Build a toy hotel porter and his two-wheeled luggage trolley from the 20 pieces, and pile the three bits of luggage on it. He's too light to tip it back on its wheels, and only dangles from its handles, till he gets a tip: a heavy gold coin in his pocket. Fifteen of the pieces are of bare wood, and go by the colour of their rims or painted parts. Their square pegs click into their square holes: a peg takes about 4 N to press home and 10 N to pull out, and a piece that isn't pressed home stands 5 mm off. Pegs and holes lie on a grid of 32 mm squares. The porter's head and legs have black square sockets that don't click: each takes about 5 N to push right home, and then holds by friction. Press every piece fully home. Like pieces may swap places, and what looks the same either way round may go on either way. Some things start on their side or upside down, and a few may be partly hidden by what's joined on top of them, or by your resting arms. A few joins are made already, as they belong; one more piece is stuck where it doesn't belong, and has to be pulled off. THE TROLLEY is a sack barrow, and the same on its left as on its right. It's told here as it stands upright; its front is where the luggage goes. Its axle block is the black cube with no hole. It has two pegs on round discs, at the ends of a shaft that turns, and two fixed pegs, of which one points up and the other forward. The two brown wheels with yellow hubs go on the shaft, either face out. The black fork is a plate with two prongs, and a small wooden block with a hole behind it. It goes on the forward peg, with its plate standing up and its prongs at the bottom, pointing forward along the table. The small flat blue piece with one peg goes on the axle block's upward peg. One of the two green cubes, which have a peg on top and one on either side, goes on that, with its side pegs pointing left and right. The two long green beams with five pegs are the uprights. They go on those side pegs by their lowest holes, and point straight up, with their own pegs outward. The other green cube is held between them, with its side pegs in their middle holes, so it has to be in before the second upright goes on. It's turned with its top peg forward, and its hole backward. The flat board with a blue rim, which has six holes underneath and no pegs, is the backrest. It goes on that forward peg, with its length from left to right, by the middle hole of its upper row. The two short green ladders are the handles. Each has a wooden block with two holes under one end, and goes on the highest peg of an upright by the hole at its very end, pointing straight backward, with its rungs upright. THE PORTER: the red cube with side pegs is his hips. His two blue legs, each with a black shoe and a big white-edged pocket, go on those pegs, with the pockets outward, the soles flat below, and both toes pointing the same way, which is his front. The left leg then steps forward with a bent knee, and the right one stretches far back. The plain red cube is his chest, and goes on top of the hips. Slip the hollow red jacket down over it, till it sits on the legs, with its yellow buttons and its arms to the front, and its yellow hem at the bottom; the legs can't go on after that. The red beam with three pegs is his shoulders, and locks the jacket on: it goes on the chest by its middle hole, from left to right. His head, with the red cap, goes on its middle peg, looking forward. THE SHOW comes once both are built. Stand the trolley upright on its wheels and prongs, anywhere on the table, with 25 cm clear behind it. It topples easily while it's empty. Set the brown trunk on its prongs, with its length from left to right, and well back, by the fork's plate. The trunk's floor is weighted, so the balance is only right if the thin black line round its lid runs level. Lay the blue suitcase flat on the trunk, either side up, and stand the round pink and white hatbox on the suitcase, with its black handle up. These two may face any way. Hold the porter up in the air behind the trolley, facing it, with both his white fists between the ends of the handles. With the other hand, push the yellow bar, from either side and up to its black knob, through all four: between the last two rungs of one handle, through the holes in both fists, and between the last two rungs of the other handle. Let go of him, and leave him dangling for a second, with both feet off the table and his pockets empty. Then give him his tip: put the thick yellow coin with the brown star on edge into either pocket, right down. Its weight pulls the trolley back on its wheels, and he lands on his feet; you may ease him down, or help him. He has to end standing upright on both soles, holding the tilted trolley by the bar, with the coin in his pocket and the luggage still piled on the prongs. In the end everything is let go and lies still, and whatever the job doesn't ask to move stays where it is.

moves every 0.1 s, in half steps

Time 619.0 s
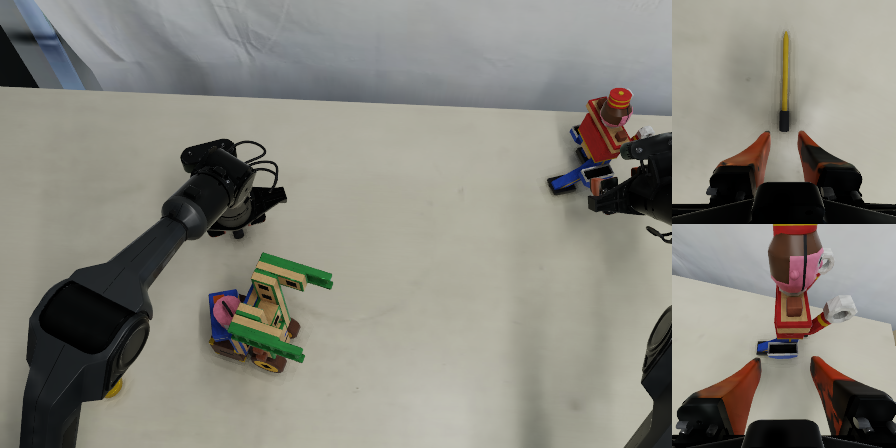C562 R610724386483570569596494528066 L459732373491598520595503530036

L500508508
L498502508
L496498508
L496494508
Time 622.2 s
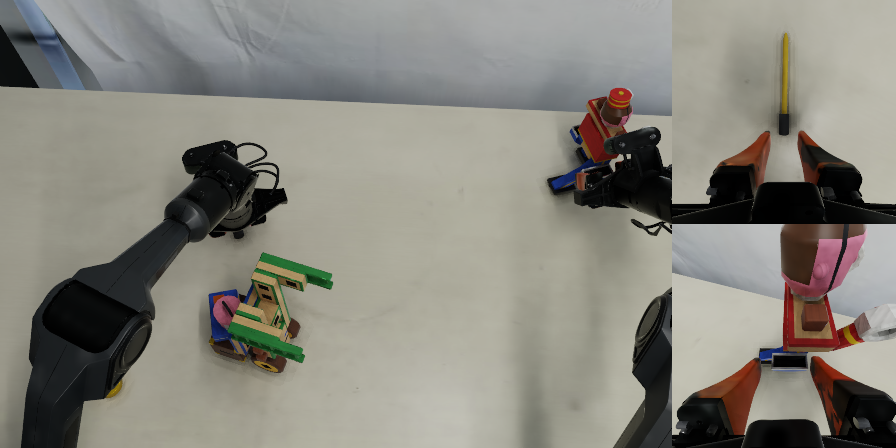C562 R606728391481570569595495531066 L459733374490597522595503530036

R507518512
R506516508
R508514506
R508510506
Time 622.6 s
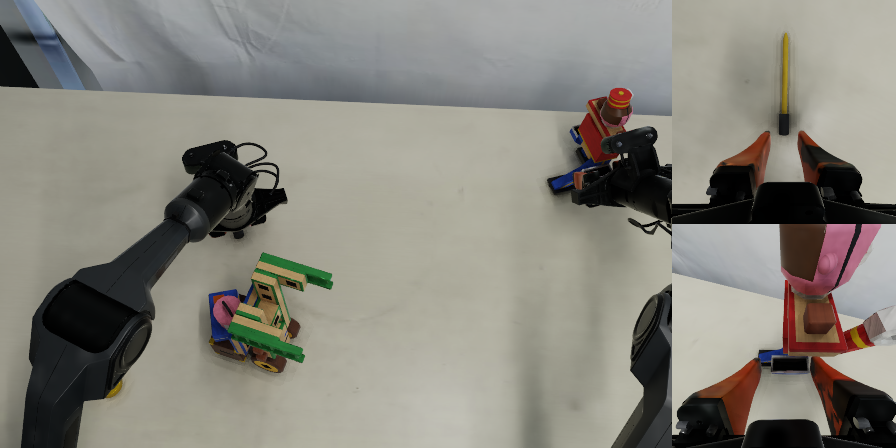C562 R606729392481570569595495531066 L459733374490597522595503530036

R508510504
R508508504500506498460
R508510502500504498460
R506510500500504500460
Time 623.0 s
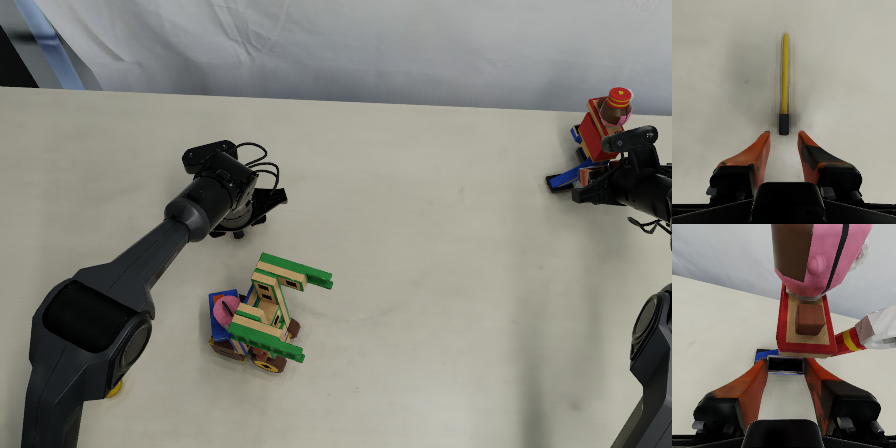C562 R606729393482570569595494530049 L459733374490597522595503530036

R504508500500502500460
R504508498500502500460
R504508498498502500460
R502508498
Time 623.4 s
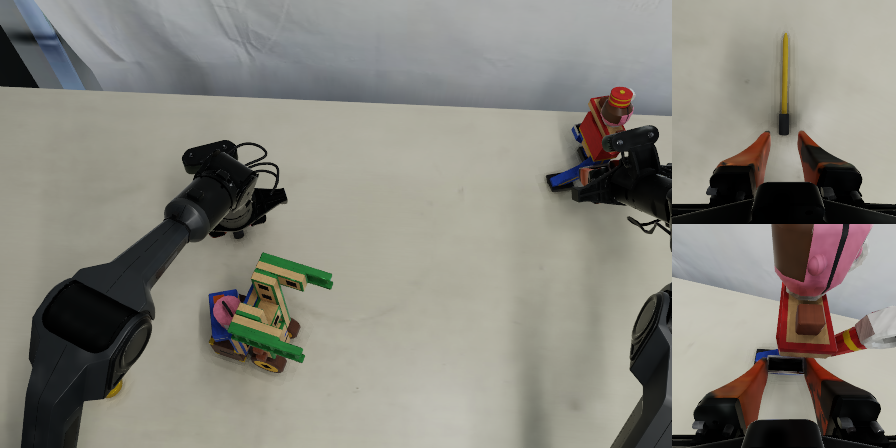C562 R606729393483569570596495529049 L459733374490597522595503530036

R502506496
R502506496
R502506496
R502506498
R502506498
R500506498
R500504498
R500504498
R502496496
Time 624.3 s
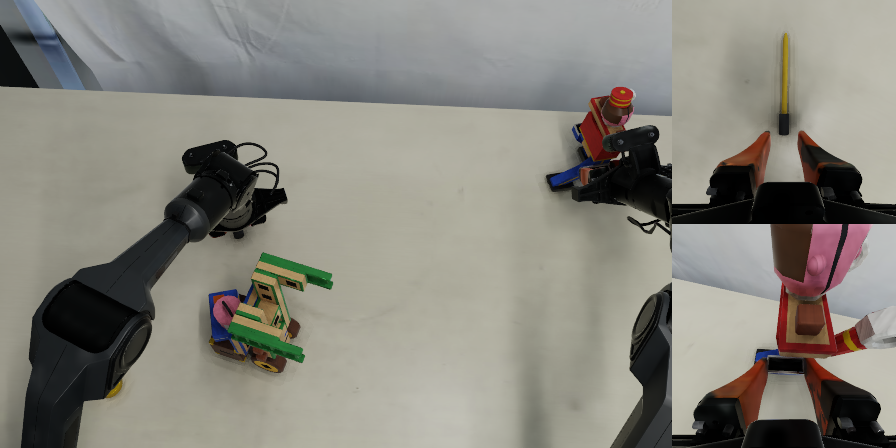C562 R606729393483569570596495528049 L459733374490597522595503530036

R502486496500498500490
R495482490500490498490
R489478487500480498490
R481480479500466500490
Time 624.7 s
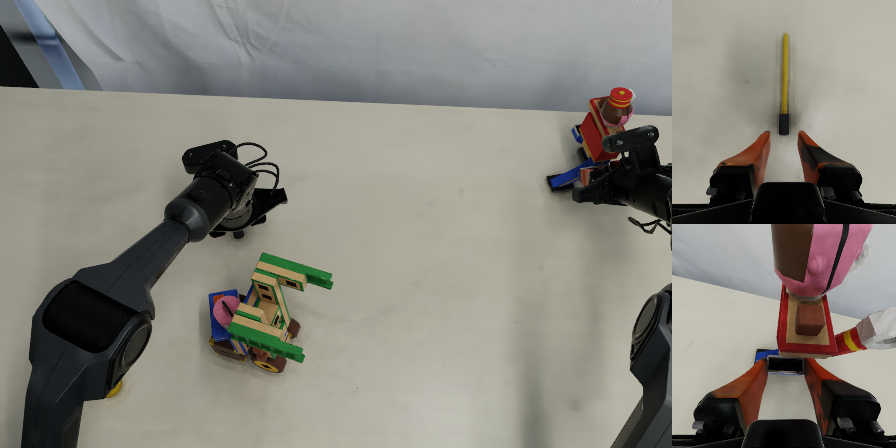C562 R606729392482570569595494531049 L459733374490597522595503530036

R477480473500458500490
R477480477502462500490
R477480481502466502490
R475482483502470502490
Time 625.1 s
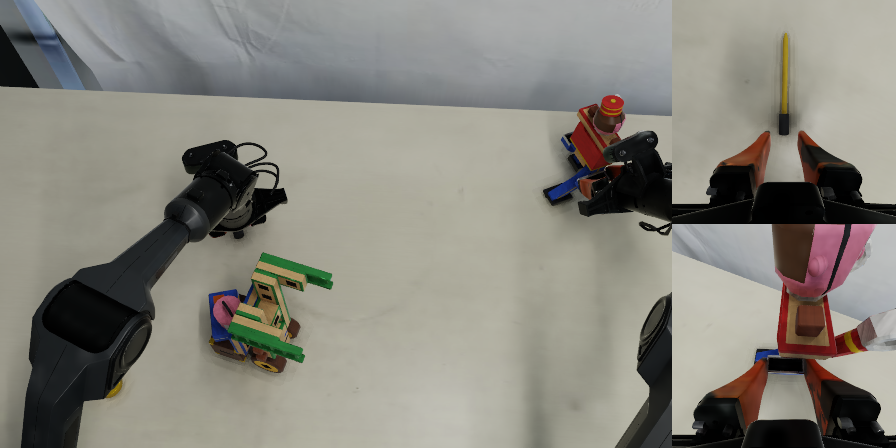C562 R605729389471571564588494547049 L459733374490597522595503530036

R477482483502470502490
R477484485502470502490
R477486485502472502490
R479488485502474502490
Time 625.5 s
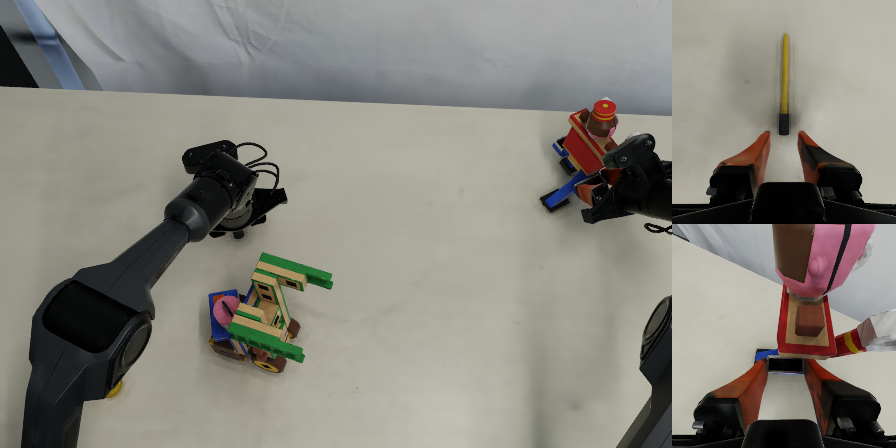C562 R603729387464571561582494556049 L459733374490597522595503530036

R481488489502480502490
R486488493502486502490
R490488495502490502490
R490488495502490502490
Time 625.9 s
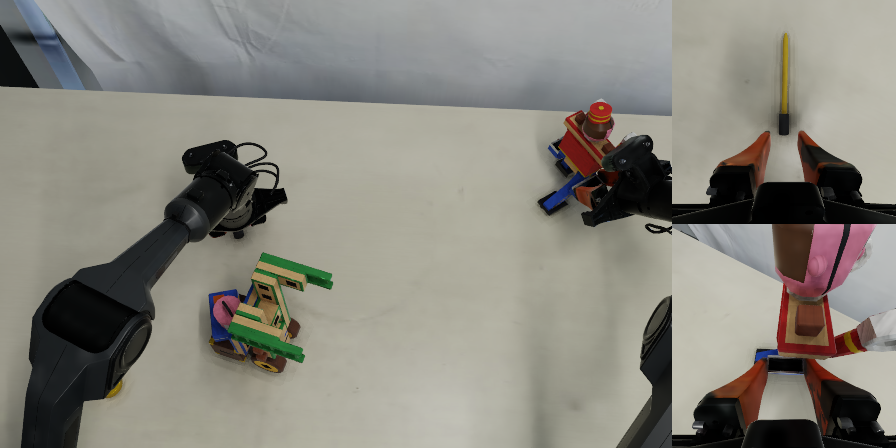C562 R602729386461571559580494559049 L459733374490597522595503530036

R490488495502490502490
R492488494502492502490
R494488496502494502490
R496488498
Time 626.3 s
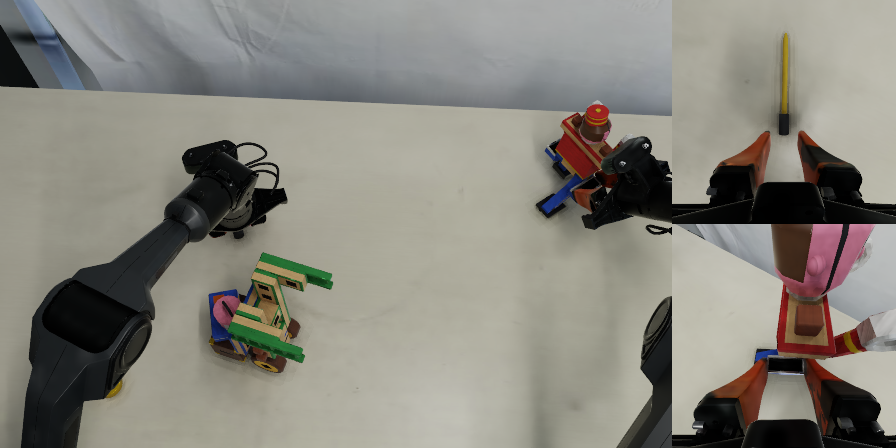C562 R601729385459570558578495562049 L459733374490597522595503530036

R498488500
R500490502
R502490504
R502490504
R502490504
R502492504
R502492504
R502494504
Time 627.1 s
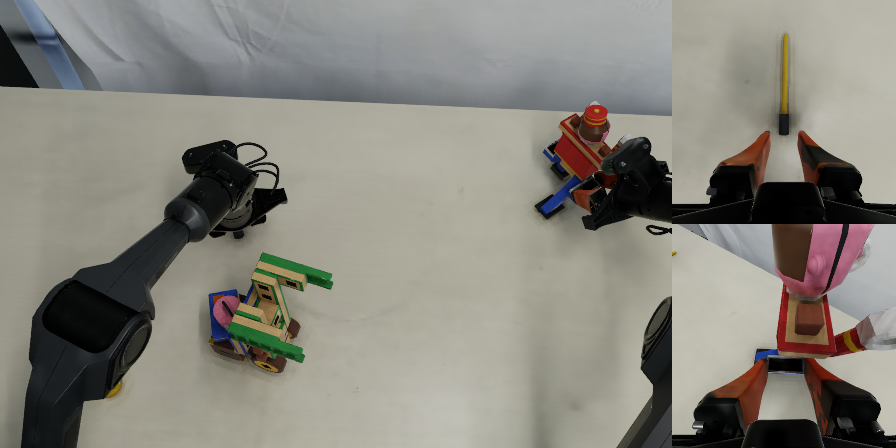C562 R601729385458570557577495563049 L459733374490597522595503530036

R502494504
R500494502
R500496502
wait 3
R500500502
R500502502
hold
R500504502
R500504502500500500532
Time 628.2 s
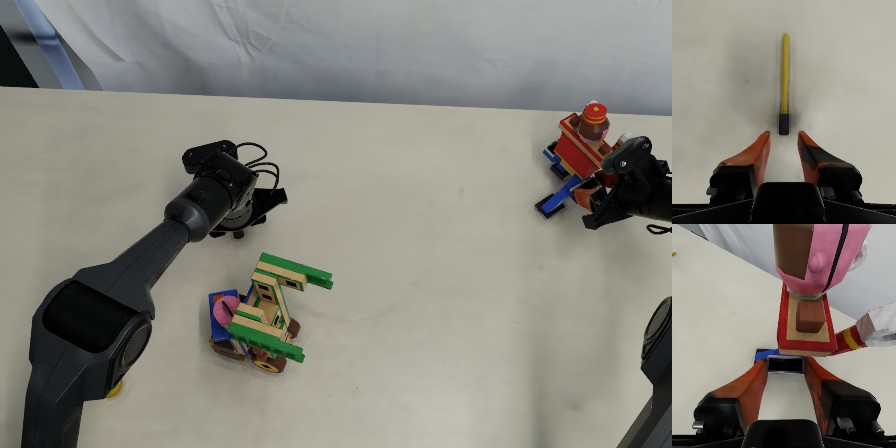C562 R601729385458570558577495563051 L459733374490597522595503530036

R500502502500500500532
R500502500500500500526
R500506498498500500507
R500508498
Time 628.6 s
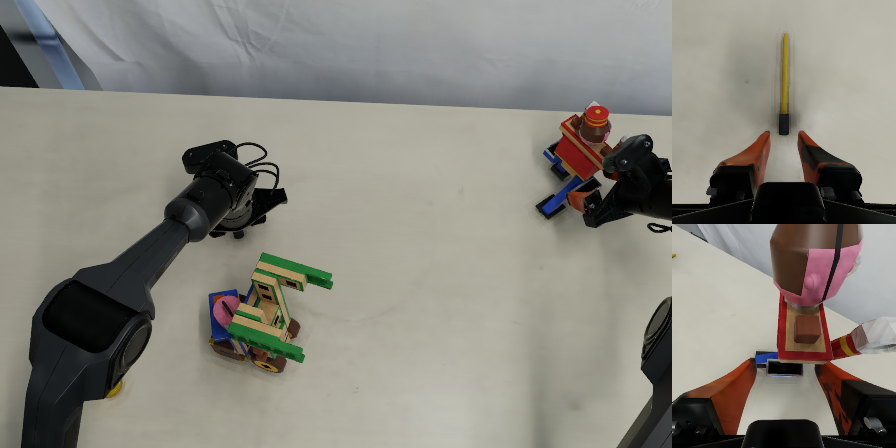C562 R601728386458570558578494563078 L459733374490597522595503530036

R500508498
R500508498
R500508498
R500508498
R500506498
R500506498
R500506498
R498506498
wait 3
R507488488
R515474475
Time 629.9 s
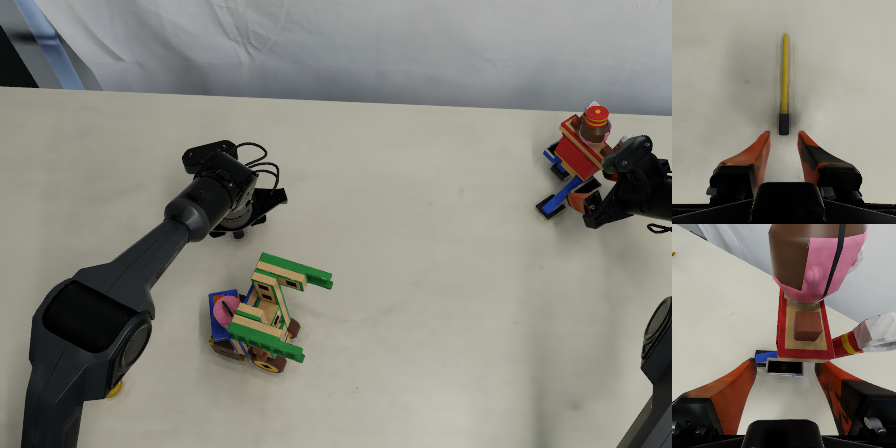C562 R601728385458570558577494563078 L459733374490597522595503530036

R532464456
R545458440
R549460437
R551460437500502496500
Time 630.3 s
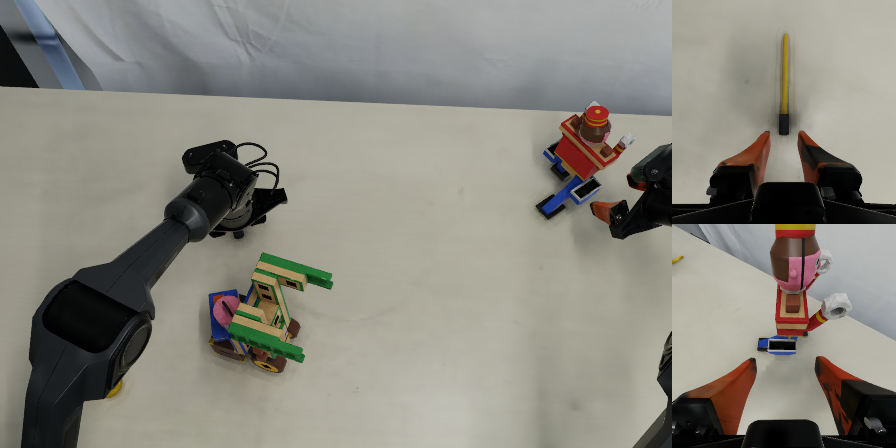C562 R609722377459570558578495562078 L459733374490597522595503530036

R551458439498504494500
R539464452498504494500
R517432479495514488500
R498402502493524482500
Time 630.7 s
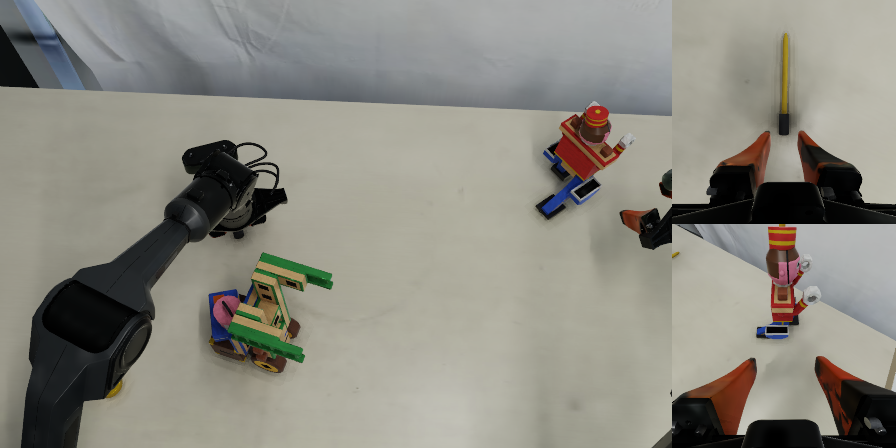C562 R615714371465573558581493558078 L459733374490597522595503530036

R485380513493536478513
R479372521495542478513
R481380519499548480507
R483390515501550486500
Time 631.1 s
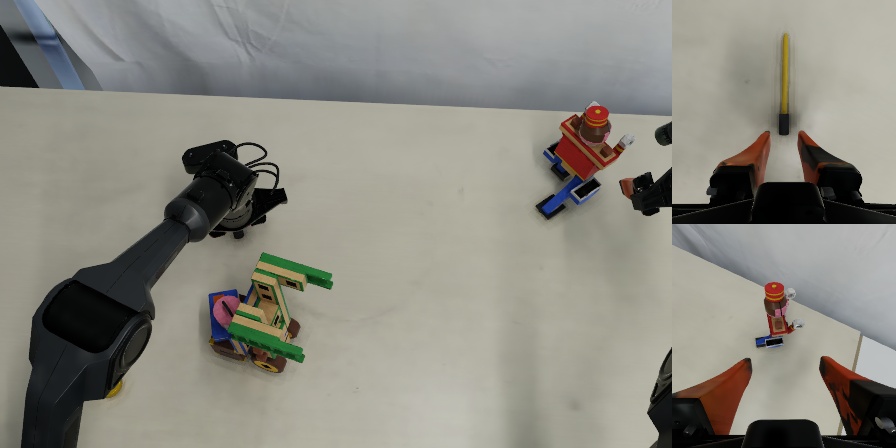C562 R611696373486579559590486540091 L459733374490597522595503530036

R481404511505552490500
R478414509508552492500
R476426509510552495500
R474440507508552498500
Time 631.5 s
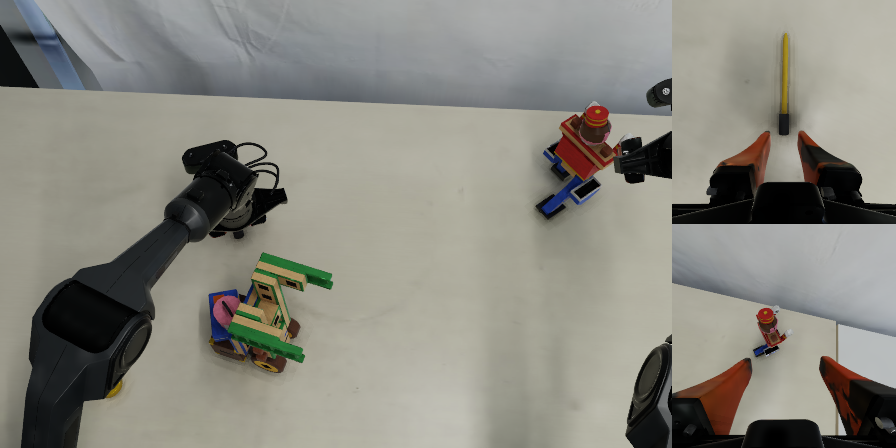C562 R607683374506579560597482513091 L459733374490597522595503530036

R474454505510550499500
R474462503510550501500
R474468505514550501500
R472472505516548501500
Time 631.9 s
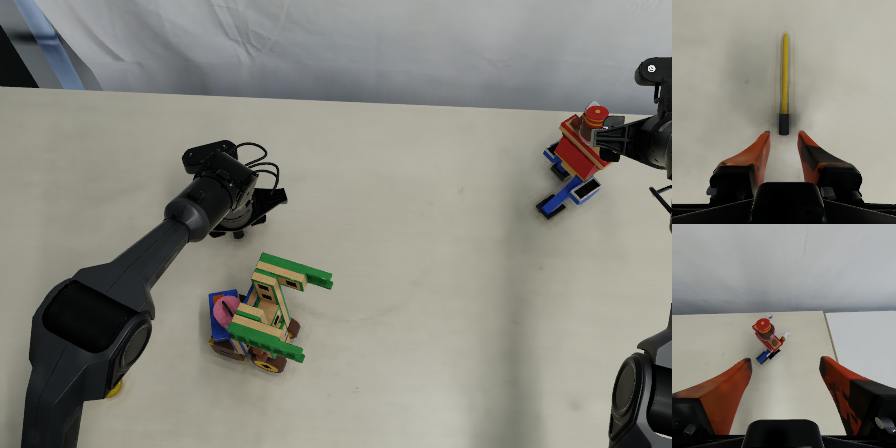C562 R601679374523578558597482485091 L459733374490597522595503530036

R470476508520546501500
R468476510522544503500
R469480512524544503500
R467484514526542501500
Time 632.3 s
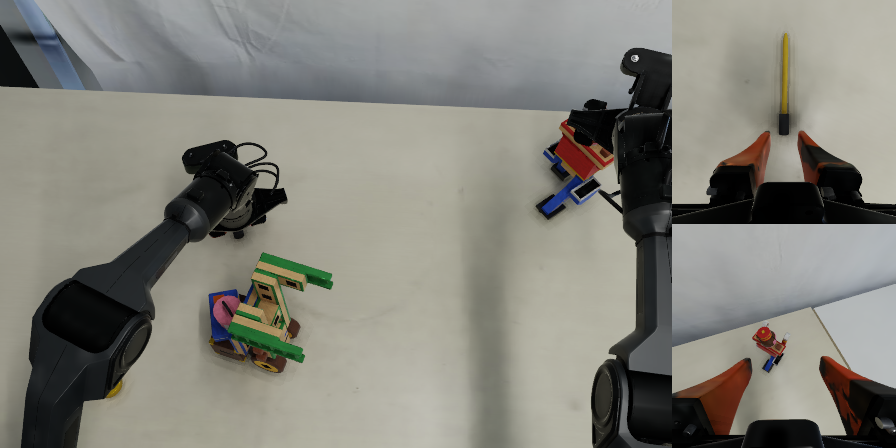C562 R596677375538573557590486458091 L459733374490597522595503530036

R465496514526540501500
R463506514524538501500
R461524514524536499500
R459542514520534497500
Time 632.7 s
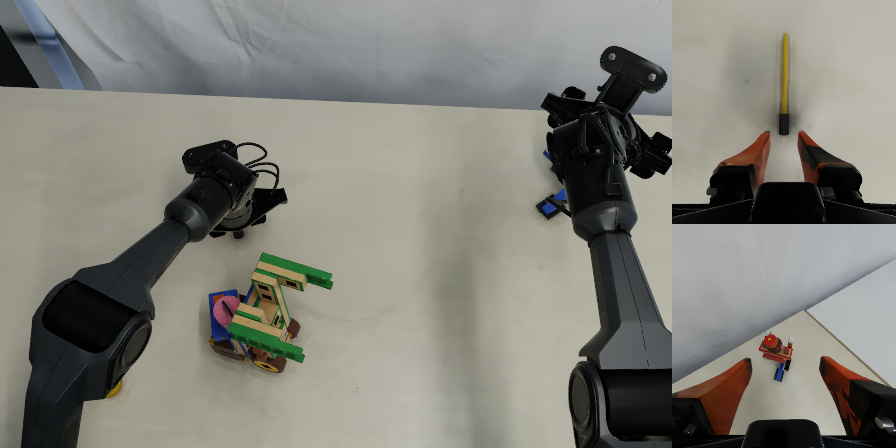C562 R589678378551565556578493438091 L459733374490597522595503530036

R459564512516532495500
R460574510514530493500
R472556505510522493500
R476558501508518492500
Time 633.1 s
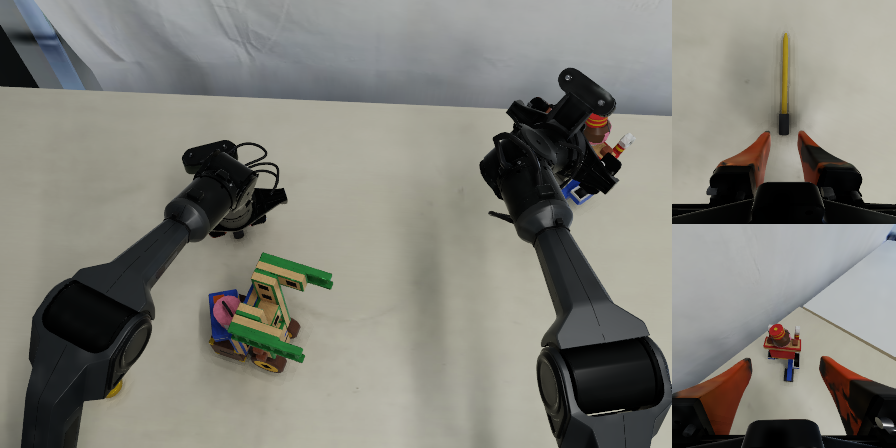C562 R582689380560560553568497427091 L459733374490597522595503530036

R474564499507516488500
R476570499507516488500
R486580507505512486500
R495582512505510486500
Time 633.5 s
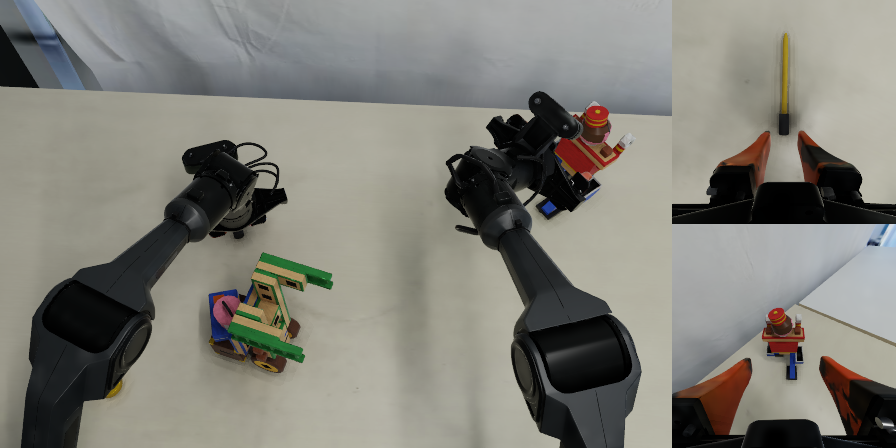C562 R578700381568554550561497421091 L459733374490597522595503530036

R503580516503508486500
R507554510501506490500
R519538513502502494500
R525524519
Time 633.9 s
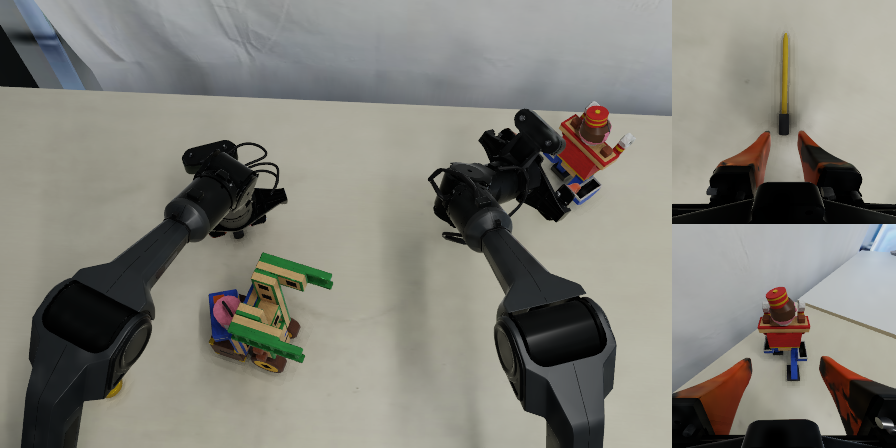C562 R580710383572550548558495419091 L459733374490597522595503530036

R531522522
R529520524
R523514523
R517508521
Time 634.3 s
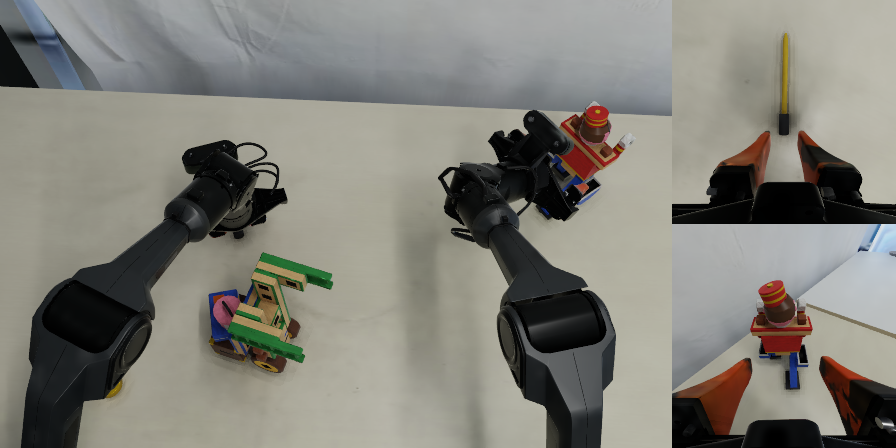C562 R584714385572550548558494419091 L459733374490597522595503530036

R515506519
R515506517
R513506517
R513506517
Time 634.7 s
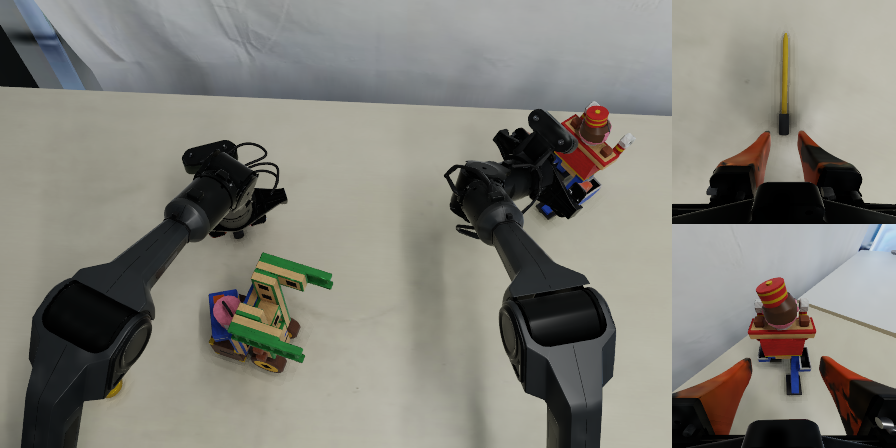C562 R586716387572550548558495419091 L459733374490597522595503530036

R513504515
R509500512
R504498508
R502496508
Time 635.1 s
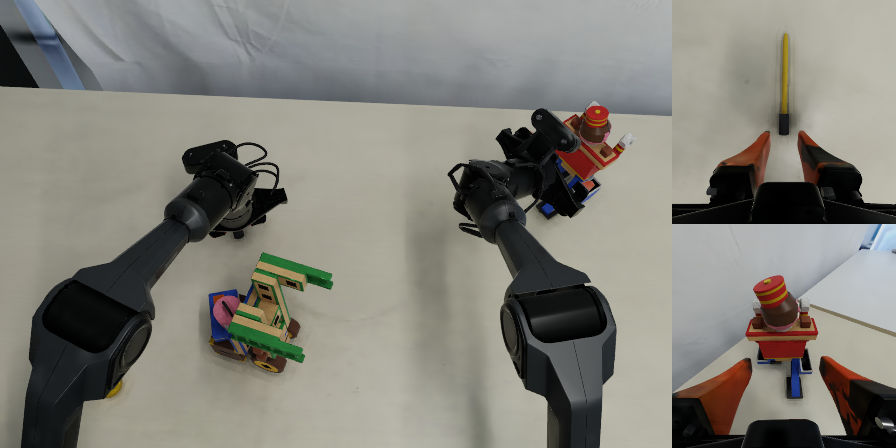C562 R588717388572550548558495418091 L459733374490597522595503530036

R502496508
R500496508
R500496506
R502498504
hold
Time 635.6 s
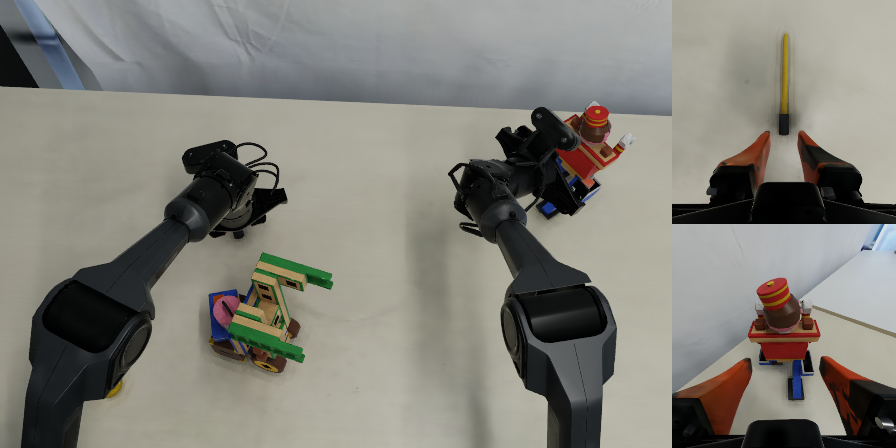C562 R588716389572550549559495419091 L459733374490597522595503530036

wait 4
L498512502
L496524506
R508510508498500498500 L497538510
R517520515 L497554512
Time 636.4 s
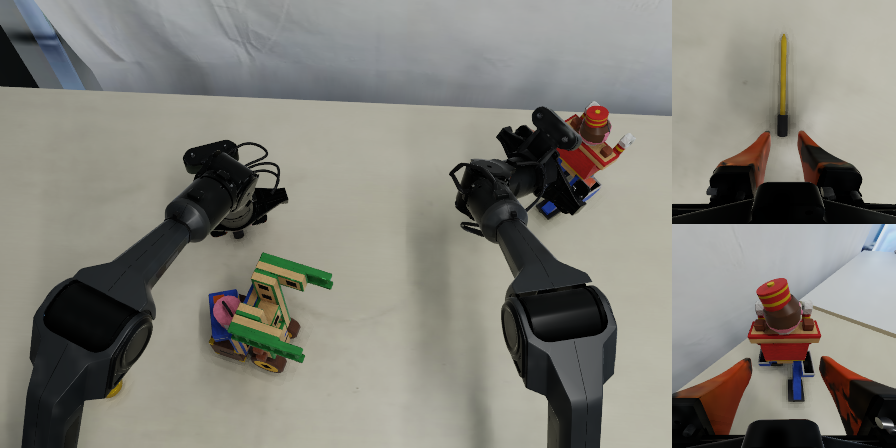C562 R588717389572549549559495419091 L459734375491597523596502530036

R525524521 L495556510
R527522521 L492548508
R525516519 L490538507
R519512517 L490530505
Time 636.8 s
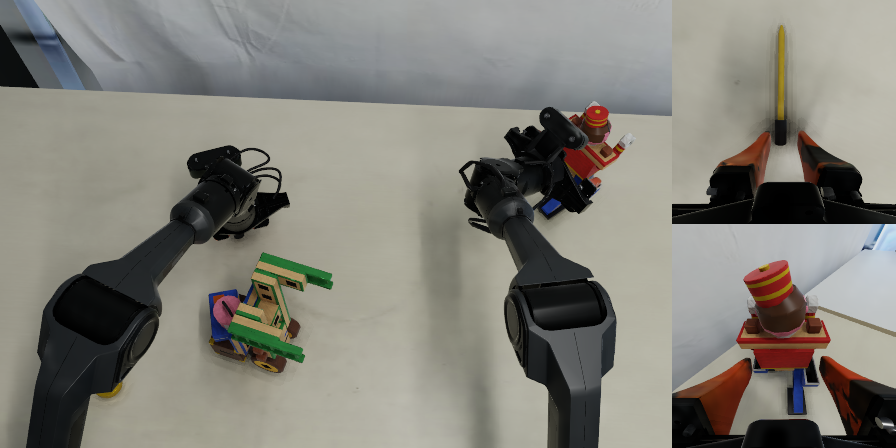C562 R593721392572550548558494419091 L459739376491597523596502529036

R511506511 L490526503
R509504510 L492522502
R511504509 L492522502
R513504511 L492522500
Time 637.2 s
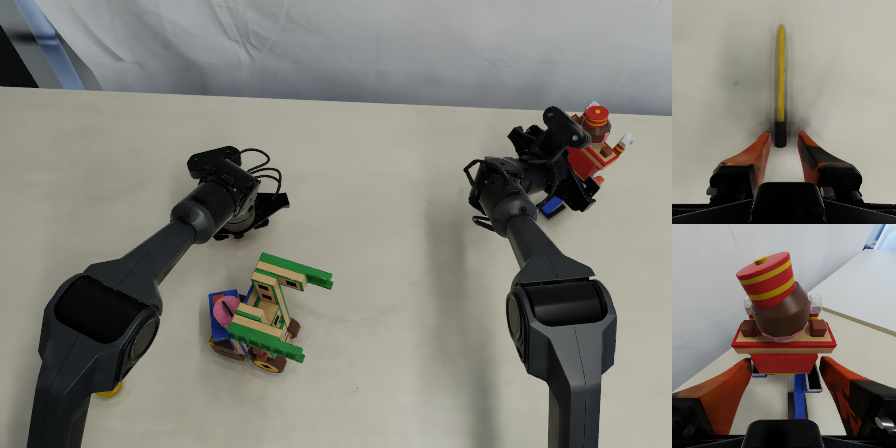C562 R594722393572550548558494419091 L459740376491597523596502529036

R513506511 L492522500
R511504509 L494518500
R507504510 L496512500
R504500506 L498506500
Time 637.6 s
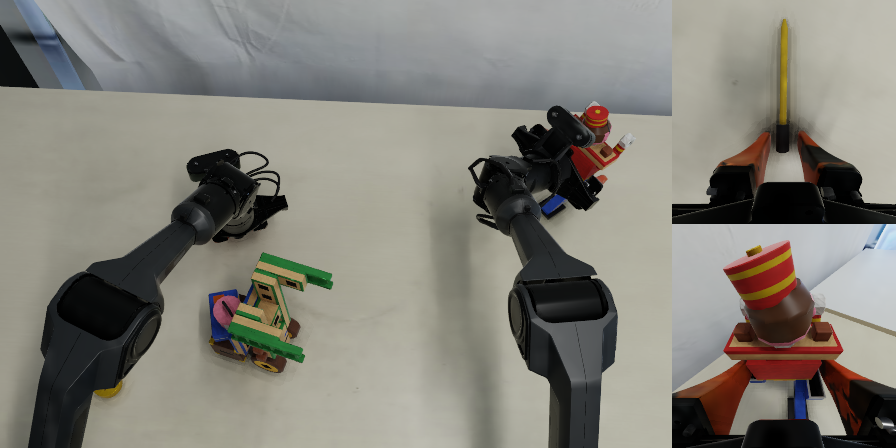C562 R596723395572550548558494419091 L458742377490597522595503530036

R502498504
R500498504500500498460 L500500500500500498465
R500498504500500498460 L500500500500500498465
R500498502500500498460 L500500500500500498480
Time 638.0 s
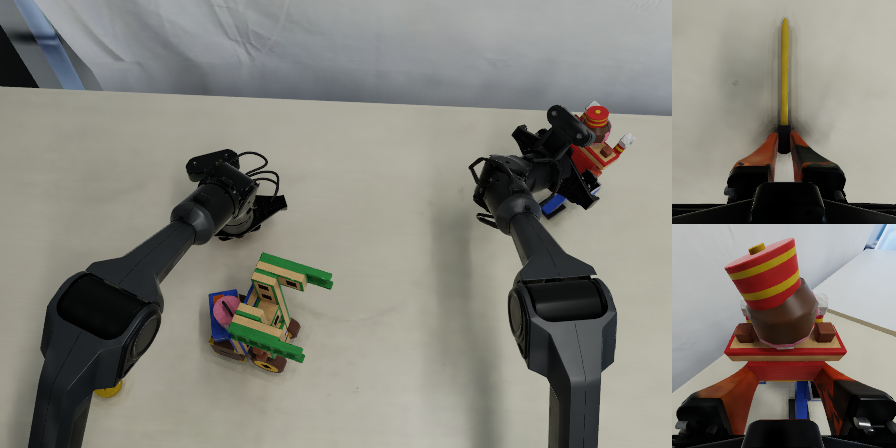C562 R596724395572550549559494419067 L458742377490597522595503530016

R500498500500500500460 L500500498500500500485
R500498500500500500460 L502500498500500500485
R500498500500500500460 L502500498500500500485
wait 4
R500478500 L500480498
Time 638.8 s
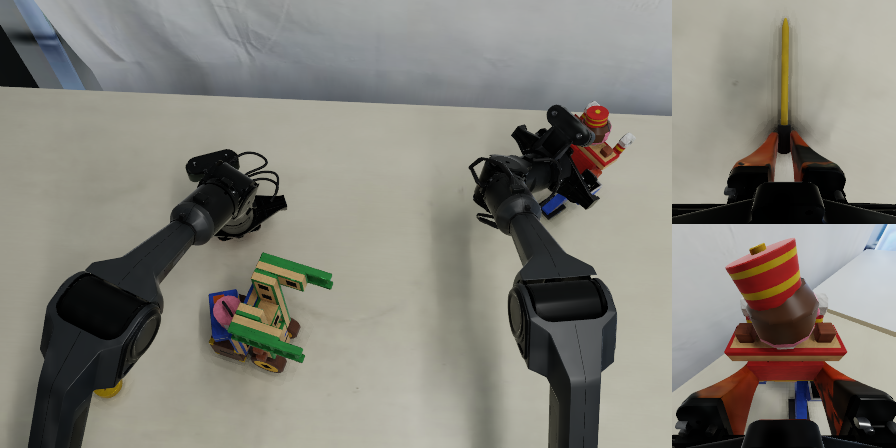C562 R596723395572550549559493419067 L458742377490597522595503530016

R500456498 L500458498
R500414498 L496418496506498496490
R502374496 L494380496512496493490
R512366495502490496490 L490354493517494489490
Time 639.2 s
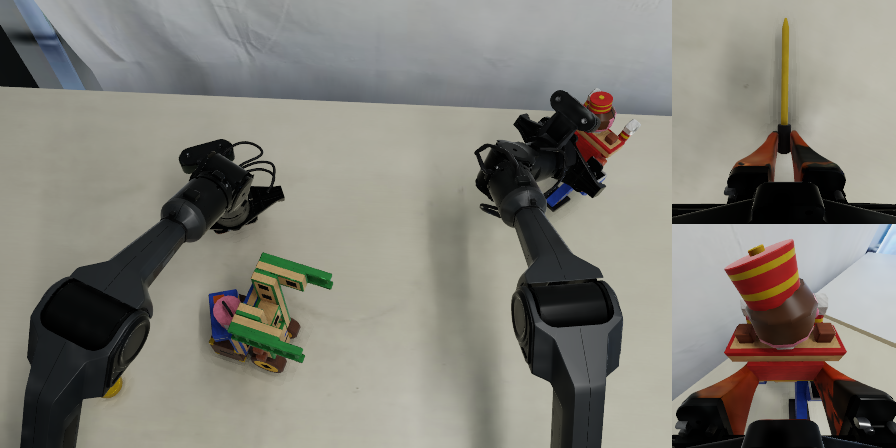C562 R596713396571550549561492421067 L458731376492596526595499531016

R522378491498476492490 L485348487521492487490
R521418489496470492490 L483368479519492487490
R513456487494468494490 L487388475517494489490
R503478490494468494490 L489402473513494489490
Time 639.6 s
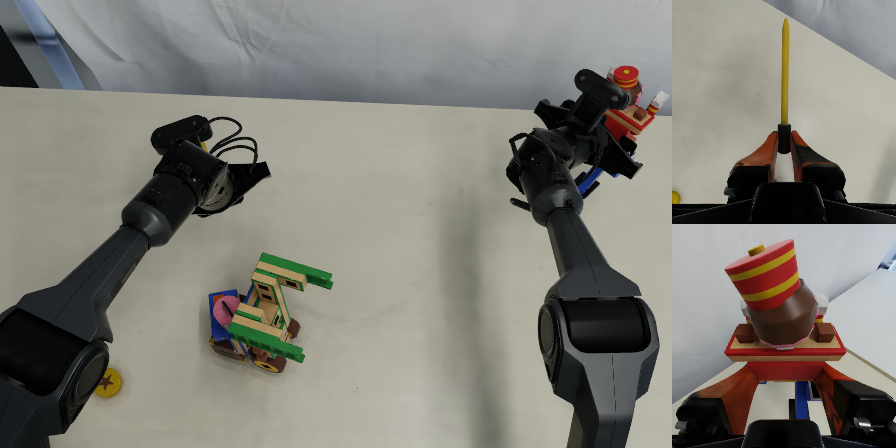C562 R600701393565550557570487430067 L456710374497593537594490533016

R496484496496474496490 L493430480510496493490
R492482496498474494490 L493432476510496491490
R490480493498472494490 L492426468512496491490
R487480489496468494490 L494416462513496489490
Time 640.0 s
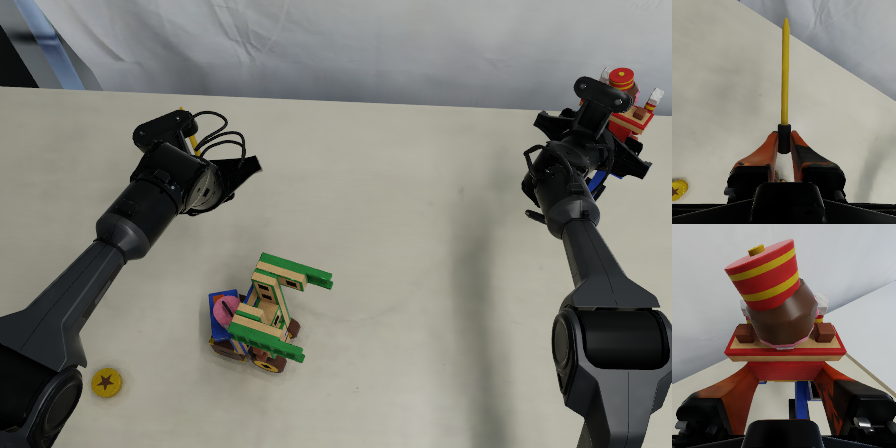C562 R599701392558551564579483442067 L455700370500591542593484534016

R490480493498476496490 L499430472512496491490
R485484491498474496490 L500432466512498491490
R479486487498472496490 L500432458512498491490
R475490483498468494490 L501424448513500489490
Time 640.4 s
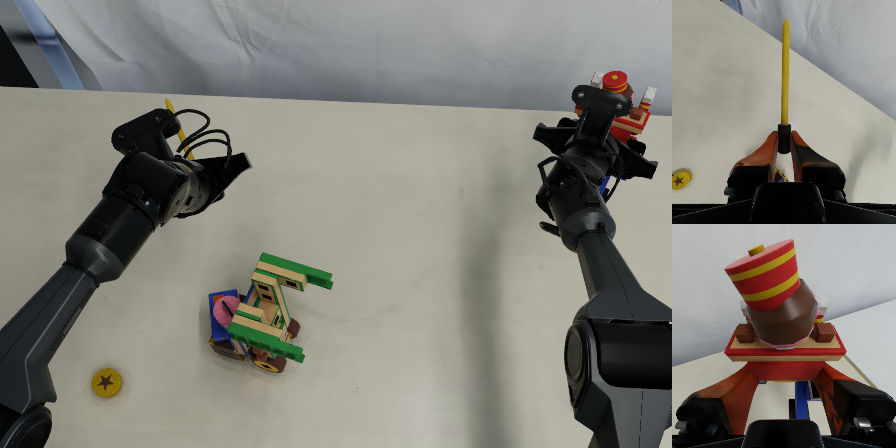C562 R597700390549552570586479454067 L454689364504587548591477534016

R479488489500476496490 L502436460510500491490
R477490487500474496490 L504440456510502491490
R473492481498472498490 L505442446509502489490
R467494478496468498490 L508436433511502487490
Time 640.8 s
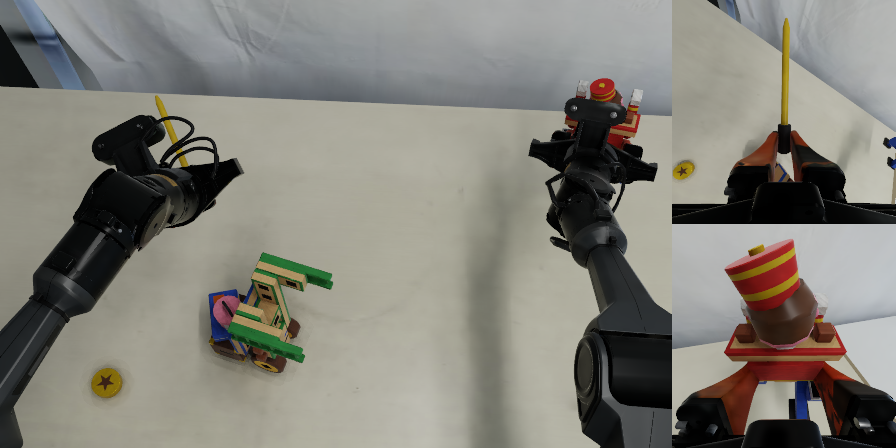C562 R594701387540553575592476468067 L454680357509584554590470532016

R473492483498476498490 L507446450509502489490
R471494482500476498490 L509452445509504489490
R465498476498474498490 L509456437507506490490
R460500472498470500490 L512452423509508487490
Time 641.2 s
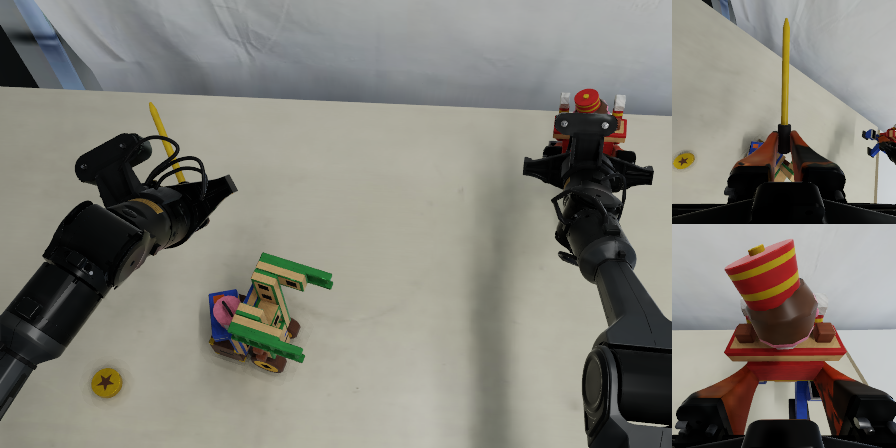C562 R590702384530555578595473482067 L455672347514580558589464528016

R467496480500476502490 L511458443507506490490
R465498476500476502490 L513464439505506488490
R460500472500474502490 L514470429505508488490
R454502464498470502490 L517470415505512486490
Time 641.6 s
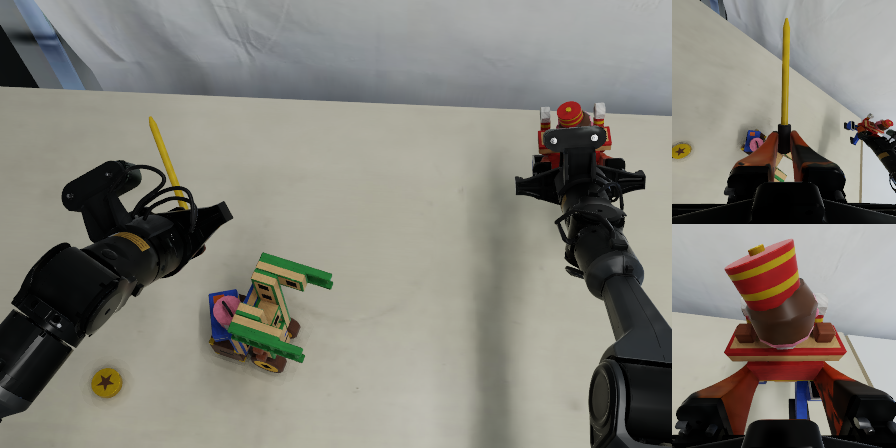C562 R585703380519557580596472497067 L457667337522577560587457523016

R462500472500476502490 L513474435503508490490
R460502470502476504490 L513480435503510490490
R460504464502474502490 L512486425501512488490
R454508456502472504490 L513486413503516488490
